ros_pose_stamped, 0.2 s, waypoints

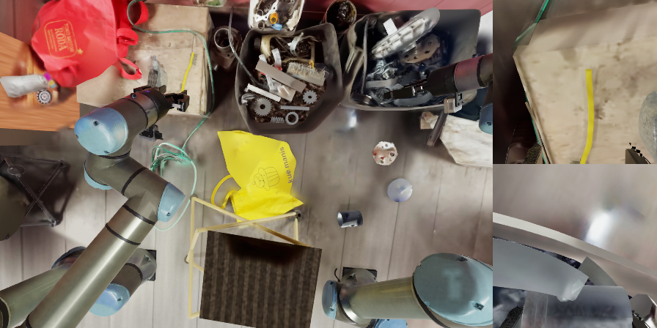R 762 -431 125, -6 43 -90, -41 82 41, 70. L 695 264 225, 46 -8 -89, 18 98 1, 60. Camera 560 18 864, -10 3 -99, 8 -100 -3
right_pose: {position: {x: 0.7620, y: -0.4309, z: 0.1254}, orientation: {x: -0.209, y: 0.953, z: 0.220, w: 0.019}}
right_gripper: {position: 0.0699}
left_pose: {position: {x: 0.6954, y: 0.2643, z: 0.2249}, orientation: {x: 0.086, y: 0.967, z: -0.018, w: 0.238}}
left_gripper: {position: 0.0600}

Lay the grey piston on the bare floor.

right_pose: {position: {x: 0.7625, y: -0.4336, z: 0.1396}, orientation: {x: -0.209, y: 0.956, z: 0.208, w: 0.015}}
right_gripper: {position: 0.0298}
left_pose: {position: {x: 0.6954, y: 0.2643, z: 0.2248}, orientation: {x: 0.086, y: 0.967, z: -0.018, w: 0.238}}
left_gripper: {position: 0.0603}
